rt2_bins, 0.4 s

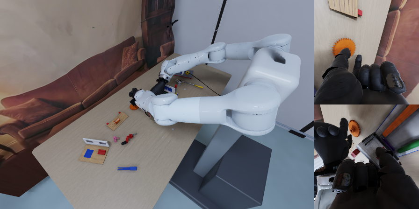R 506 41 101, 0 4 -100, -2 -100 -4, 14, tips 13 -137 185, 8 -159 187, -6 -136 119, 4 -135 105, 26 -135 103. L 649 124 48, 17 19 -97, 77 -64 1, 33, tips 13 132 192, 17 175 190, -2 143 106, 14 142 90, 40 133 86. Camera 75 610 843, 39 -54 -75, -81 -59 0

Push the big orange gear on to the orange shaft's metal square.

0 128 128 128 128 128 128 210 128 128 128 128 128 128 128 128 128 128 128 128 128 128 128 127 127 117 128 128 128 161 128 128 128 128 128 128 128 128 128 128 128 128 128 128 128
